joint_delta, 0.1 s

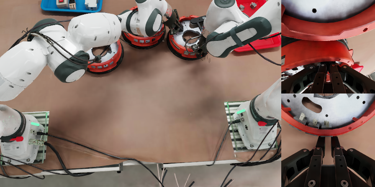R joints 41 -6 -8 -161 -4 155 25, 304 -319 64, -1 -1 -100, 22 -98 1, 12. L joints -62 64 8 -63 -41 155 -107, 470 -240 50, 13 -55 -83, 96 -13 24, 0. Camera -249 8 1085, 34 -2 -94, -7 -100 0

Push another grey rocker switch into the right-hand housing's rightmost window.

R500356514482494378524525 L500503500483502490503499
